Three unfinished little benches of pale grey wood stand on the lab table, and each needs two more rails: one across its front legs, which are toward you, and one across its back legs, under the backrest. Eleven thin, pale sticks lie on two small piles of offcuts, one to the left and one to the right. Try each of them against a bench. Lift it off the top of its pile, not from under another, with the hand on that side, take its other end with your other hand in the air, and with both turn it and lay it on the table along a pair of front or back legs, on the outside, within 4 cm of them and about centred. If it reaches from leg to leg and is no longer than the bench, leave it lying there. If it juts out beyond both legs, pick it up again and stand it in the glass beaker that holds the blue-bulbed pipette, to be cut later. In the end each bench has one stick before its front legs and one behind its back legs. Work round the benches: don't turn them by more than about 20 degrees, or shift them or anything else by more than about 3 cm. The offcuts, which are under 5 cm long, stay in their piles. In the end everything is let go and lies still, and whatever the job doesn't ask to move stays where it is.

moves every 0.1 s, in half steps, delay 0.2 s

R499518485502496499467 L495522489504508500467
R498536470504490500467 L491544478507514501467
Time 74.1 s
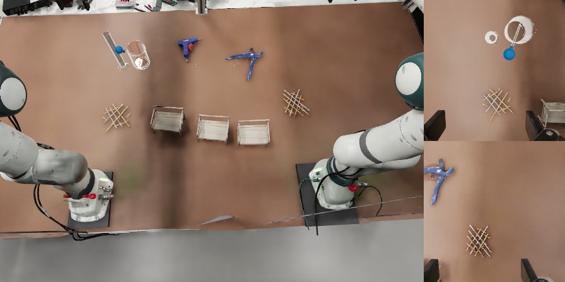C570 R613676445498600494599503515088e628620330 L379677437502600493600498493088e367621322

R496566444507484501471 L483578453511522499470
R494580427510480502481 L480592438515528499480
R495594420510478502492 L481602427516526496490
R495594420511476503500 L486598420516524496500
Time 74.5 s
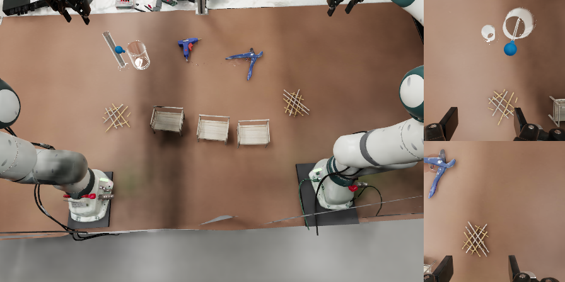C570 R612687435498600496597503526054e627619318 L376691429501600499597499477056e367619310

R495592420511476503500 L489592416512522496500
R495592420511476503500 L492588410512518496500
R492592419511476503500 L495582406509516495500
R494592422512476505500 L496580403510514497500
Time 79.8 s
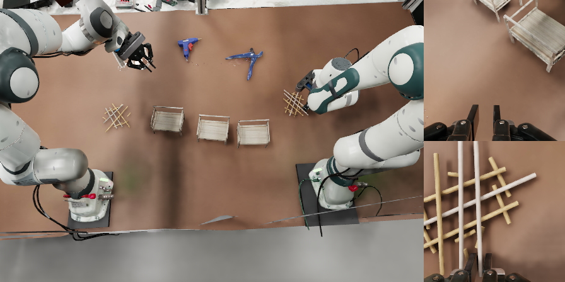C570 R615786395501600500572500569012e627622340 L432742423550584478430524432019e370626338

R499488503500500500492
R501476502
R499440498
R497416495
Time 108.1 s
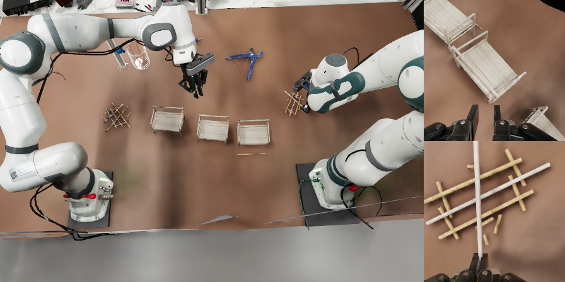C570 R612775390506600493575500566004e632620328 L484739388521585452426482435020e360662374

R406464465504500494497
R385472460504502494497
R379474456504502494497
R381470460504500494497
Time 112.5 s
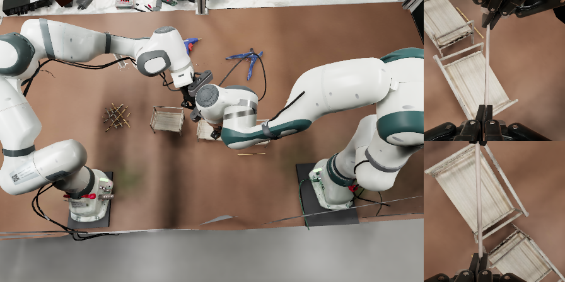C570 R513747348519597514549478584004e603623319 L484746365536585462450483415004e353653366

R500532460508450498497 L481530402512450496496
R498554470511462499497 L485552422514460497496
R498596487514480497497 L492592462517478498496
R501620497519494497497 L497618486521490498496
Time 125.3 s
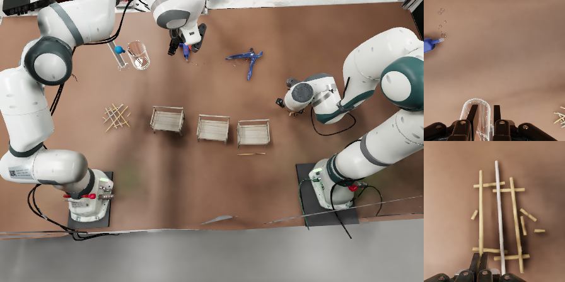C570 R588775394513594531591501458003e622620329 L462736436474596508468499405020e383650364

R429444480499464498497 L609510445485536465500
R408454477499448498497 L610512442483536466500
R393462476499444498497 L610514444477538467500
R393460480498444501497 L610514444476538470500
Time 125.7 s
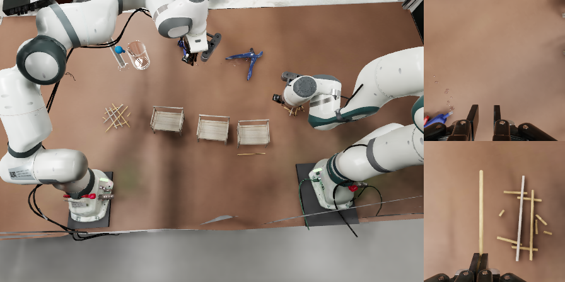C570 R572763390504594534599500489003e628618316 L486738423501600499442500419020e382653366

R393458478498442501497 L612510447475536472500
R394458478499442498497 L611508446474536475500
R398460480499444498497 L585506459478528482500
R398464480497446499497 L560502472483520488500
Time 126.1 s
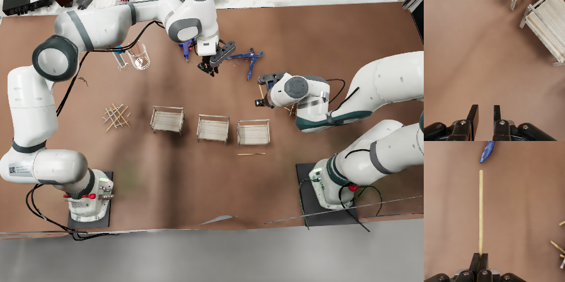C570 R551755386490594533596500528003e628618315 L506741413517597481424500435020e387663371

R423474485497460499497 L525494487493510495500
R443480489498470501497 L505494497
R478492496499486498497 L496496502
R495500498
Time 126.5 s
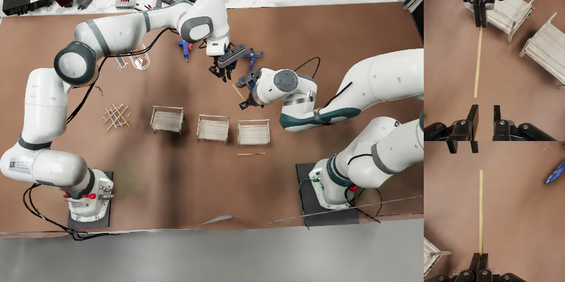C570 R534748383481594528582500557003e627618317 L514741409520594472418500442020e394671373

R502504499
hold
hold
hold
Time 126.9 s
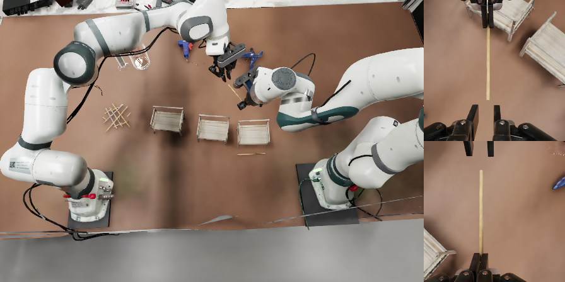C570 R533748383481594527582500558003e626618318 L514741409520594472418500442020e394670373

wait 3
L510512484
L520526469
L525534469
L520534483
L509522495499498498493
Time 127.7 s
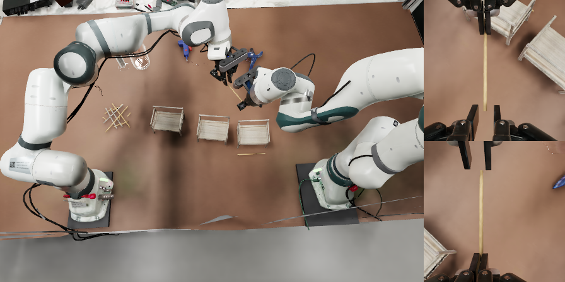C570 R533748382481594527582500558003e626618318 L517745404519594472418500442020e394671373

L505514497499498498493
L503506501500500500495
L503504501
L503502501500500500487
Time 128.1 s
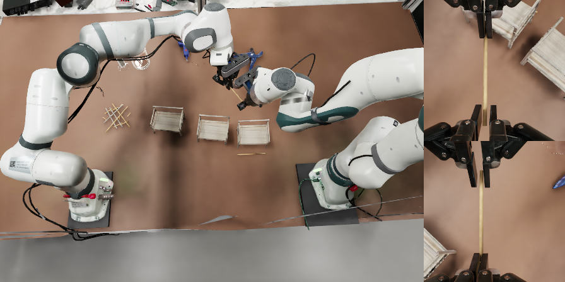C570 R533748382481594527582500558003e626618318 L518748403520594472419500442013e395672373

L503502501500500500487
R494498483502490499497 L490502480502492499490
R488498468502482499497 L475502459501482497500
R471496438502470499497 L453498425504472494500
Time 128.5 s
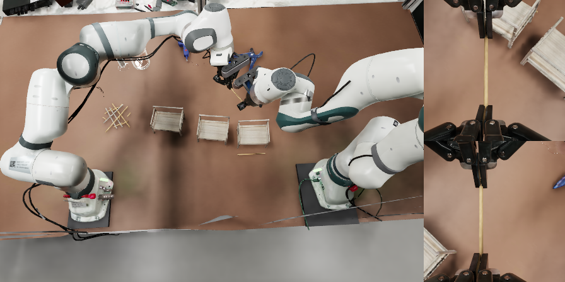C570 R533748382481594527580499560003e626618318 L517748402520594472420499440003e392670373

R476494458502480499497 L463498445504480495500
R476496449502478499497 L459500433504476495497
R474498439504466498497 L452500414504464498497
R460496413504458498497 L434498383506458495497e428392433
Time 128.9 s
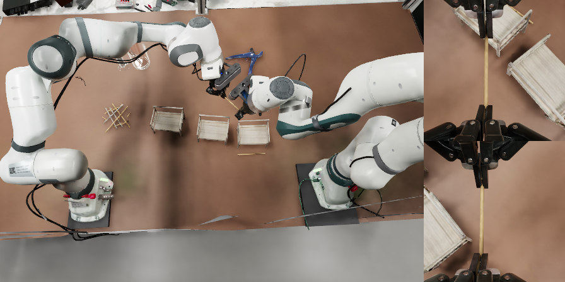C570 R528748370477594525565495576003e627618316 L508748387527594479435502424004e377655368

R453494416504458498497 L429494383508458494497e445382409
R457494425505460497497 L437494390509458495497
R457498423504460498497 L439496390507460496497
R454498423504460498497 L439498385507460496496
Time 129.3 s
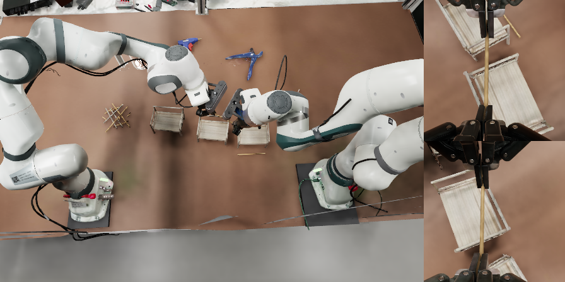C570 R519747352472594521538491592003e626618315 L495747363534594493461508408004e369637351

R458514436508464498497 L446512402510464497496
R463530445513470498497 L454528414514468497496
R477572469521480498497 L471568447523478497496
R491584487525492496497 L485598474531488495496
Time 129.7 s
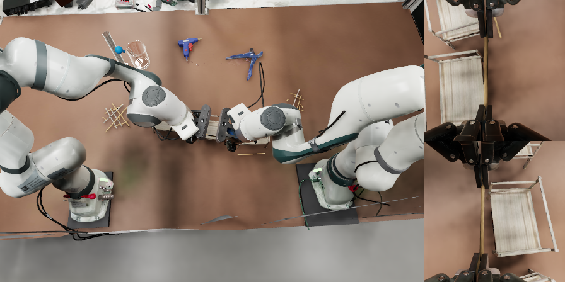C570 R510751338469593520514484598003e618619317 L485752343536593510485516402004e378624321

R496574502521496498497e423518526 L494572496521494498496e629514344
R497588504522498500497e412528529 L492590502520498499496e638552374
R497562511518500500497 L493554508511500499496
R502584517521500498497 L498578514516500496496
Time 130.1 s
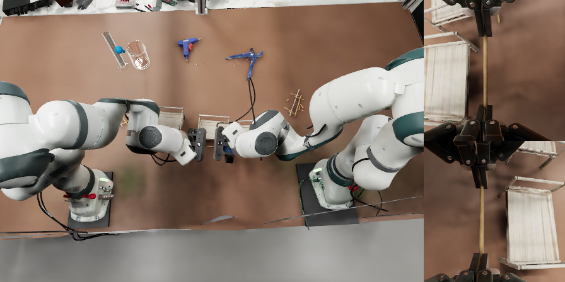C570 R509765337470590530510472595003e605622319 L484766341537590524489530405004e399626296

R505584515517500498497 L502576513514500497496
R509592522513502498497 L506586520513500498496
R506554521 L503548519
R507522514502500499497 L502516513
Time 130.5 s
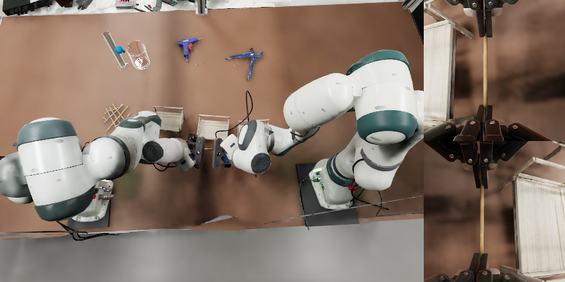C570 R509783341471586541510460591003e590629323 L484784345538586534489540409004e417639284

R506504504
R504504500 Le503506492
R504504500 Le502506490
R505502502
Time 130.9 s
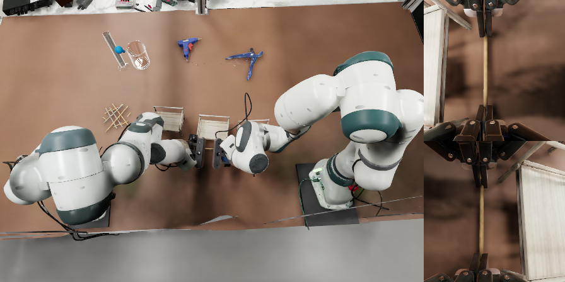C570 R509785342471586541510460591003e586631324 L484785345538586533489540409004e422644283

R505502502
R505502502
R505502502
R504502500
R504502500
R504502500
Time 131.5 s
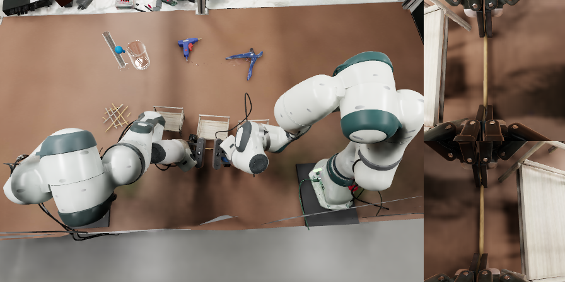C570 R510785342471586541510460591003e586631324 L484785345538586533489540409004e422644282

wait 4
R503500501500500500514 L498498501502500499514
R503498501500500500508 L498498501502500499508
R501484493498500501506 L493486495502500499506
R486464485 L496472488
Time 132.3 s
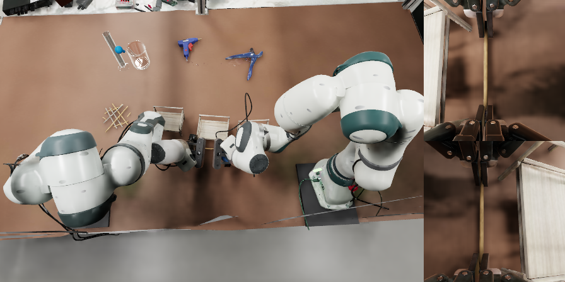C570 R512786343472586542510459591015e588631324 L483784346538586534490541409014e421643281

R480438488495498503500 L468456485497494504500
R477420494491496505500 L444448486496488506500
R465422529488490508500 L413462502492476511500
R460440558488488508500 L394484516489464514500
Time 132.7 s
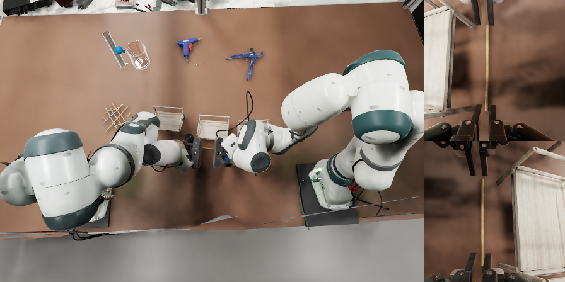C570 R509775341470587538510463592011e593628324 L477777343535587535493539408011e413637281

R446450584488486511500 L387496526487460518500
R434444587488484513500 L389494525484462517500
R434446590488482513500 L387496524483462515500
R445460573488484508500 L387496524482462514500
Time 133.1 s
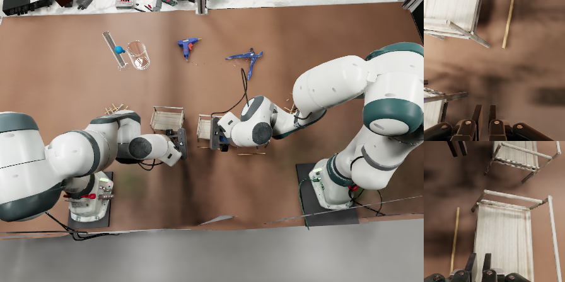C570 R499762359459587527503472596011e599626329 L450775349512594532519530406011e395625286

R459472548492490506500 L439496513491478509500
R461476542492490506509 L439496513488480508500
R469478536495492507509 L461496511493486504500
R465482547493492508506 L434498516488480506500
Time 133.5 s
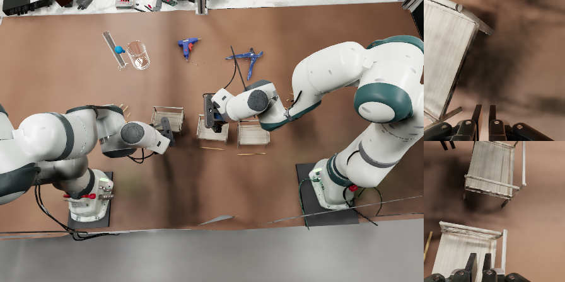C570 R493757369455587519497477597014e599627336 L436775352501596527533525409011e386621291

R469484527496494506500 L462500508493484504500
R457480556493490508500 L438498516488480506500
R466486535494492505500 L464496509493486504500
R452480569489490510500e534546602 L435496517488482506500
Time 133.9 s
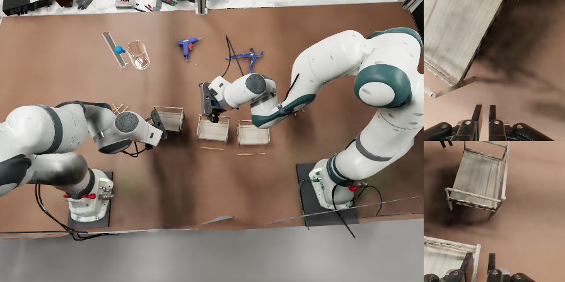C570 R489756377452586514493481598020e603631348 L424776354494598519545520413011e381620292

R440488589488486511500 L414496521486470507500
R425492608484484513500 L381496531479464508500
R427502616484484513500 L387494533478464505500
R427502604484484513500 L389496529478466505500
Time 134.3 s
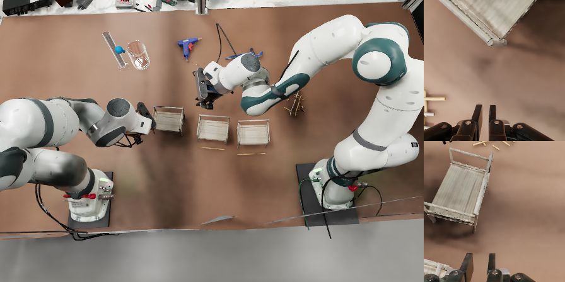C570 R479756395446584501486489598020e608645368 L405775359485599505561513422011e378619294

R429498603485484510500 L392496530477468503500e482494549
R434498608485486510500 L396498530479468502500e477494565
R446496588488490508500 L421500527482476500500
R457494565492494506500 L442496523487484502500
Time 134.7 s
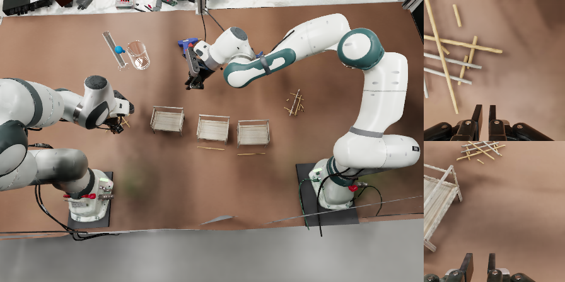C570 R466759418441579484475501597020e609670386 L379775364485597483581502441011e376619301

R476488532 L477496512495492503500
R491484518 L492496506
R498488510
R499488512 L502500504
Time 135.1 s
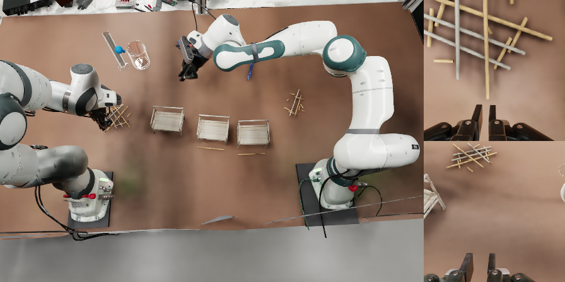C570 R462760423440578480472503596020e606680389 L373775366485596478584500445011e373619307

R497488513 L500498504
R497486513 L500498504
R499492507 L502498504
R499496503
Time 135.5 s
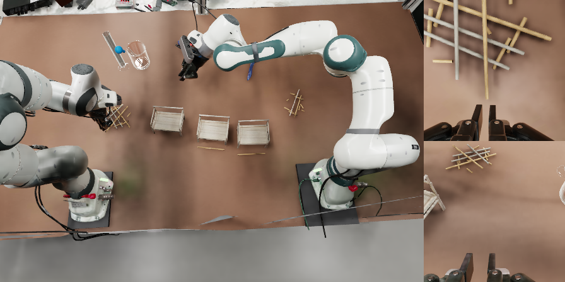C570 R462759424439577481473503596020e606680389 L374775366485596478584500445011e373619307

hold
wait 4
L503522505
L505542513
L506554512
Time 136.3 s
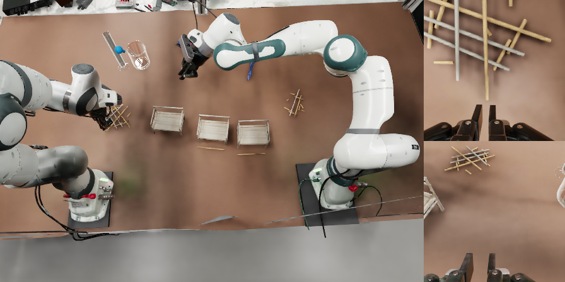C570 R462758424439577481473503596020e606679389 L374775366485596478584501445011e372619310

L504546507
L498524501
L500514500
L500506500
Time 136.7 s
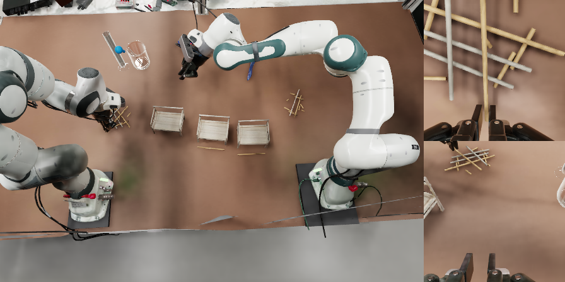C570 R462758424439577481473503596020e606679389 L374784367485596478584500445011e369621322

L500504500
L501502502501500497489
L501502502501500497489
L500490500499500498492
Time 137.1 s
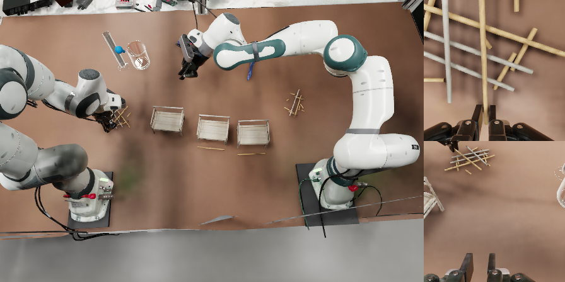C570 R462758424439577481473502596020e606679389 L374785368485596478584501445008e369621323

L501478497
L502444499
L504422498
L520424512499508498497
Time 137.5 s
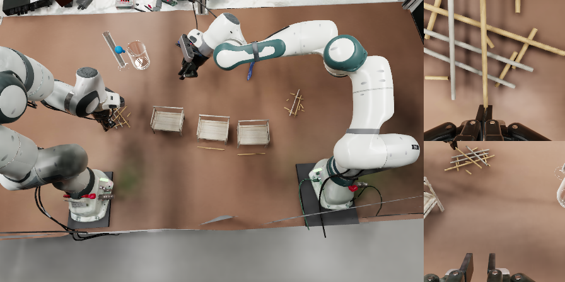C570 R462758424439577481473503596020e606679389 L374780368486596478584500445003e371620316

L533440526497516495497
L565470557493526490497
L579484576490534489497
L594496587488536490497
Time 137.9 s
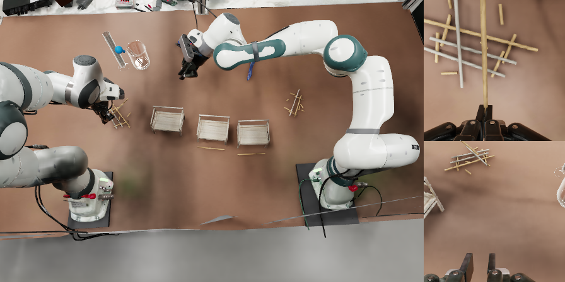C570 R462758424439577481473503596020e606679389 L383767376486597478574496433003e374619310

L590494589489536492497
L587490588490538494497
L589490587488540495497
L587492588486538494497
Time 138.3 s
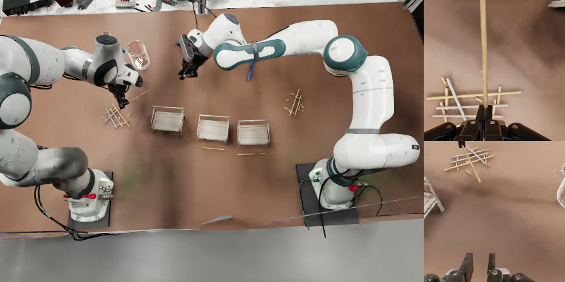C570 R462758424439577481473503596020e606679389 L400765392485596476554488417003e373623326

L585492587487536496497
L565492566490528498497
L550494546493520499497
L520496521496510497497
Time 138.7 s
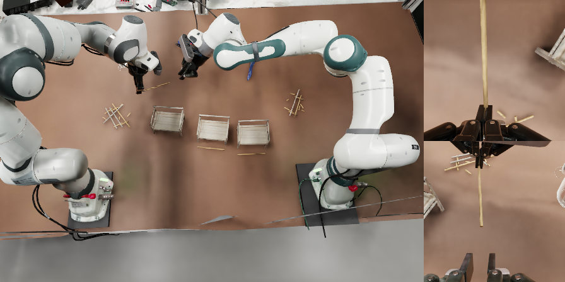C570 R462758424439577481473503596020e606679389 L417764409482594472531479407003e373630344

L505498509
L498502496
hold
hold
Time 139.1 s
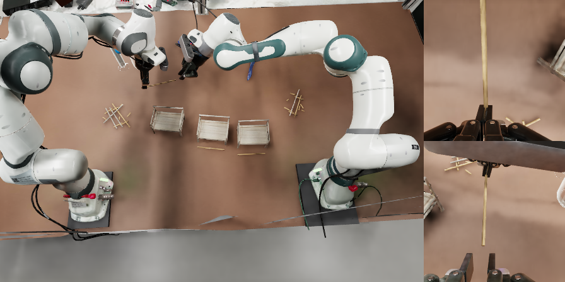C570 R462758424439577481473503596020e606679389 L420763412481594472527477406003e374634349

hold
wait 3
R480506497
R461514490
R453522488
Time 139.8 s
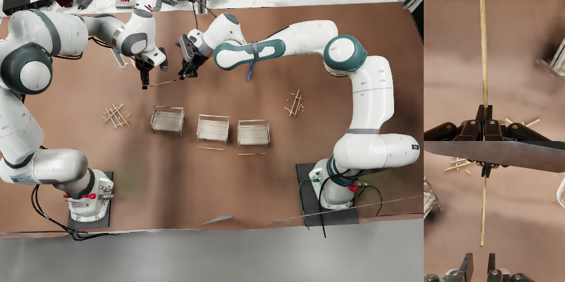C570 R461758424439577481473503596020e604681388 L420763412481594472526477406003e374633349

R463524494
R483516502501500502493
R495510503501500502493
R498504501500500500493
